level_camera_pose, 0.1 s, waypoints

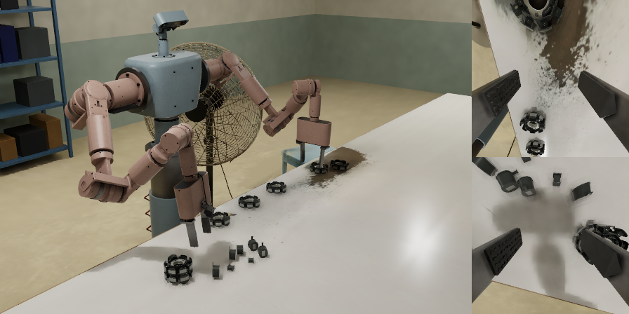R -108 759 1380, 13 99 -5, -37 0 -93, 82. L 324 768 2047, 0 100 0, 80 0 -60, 82. Camera 851, 0 34 94, 100 0 0
R473690595513599495463500407082 L581692762500600500580500440082

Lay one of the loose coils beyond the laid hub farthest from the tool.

R498686603541591503506500400082
